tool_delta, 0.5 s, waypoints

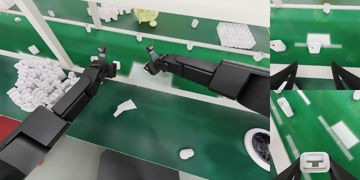R 75 523 455, -47 72 51, 71 -3 70, 43. L -135 484 424, 18 57 80, 98 0 -22, 66. Base. Camera 593, 0 87 50, 100 0 0

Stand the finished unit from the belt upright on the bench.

R418473415497500506487 L500501500499500500501
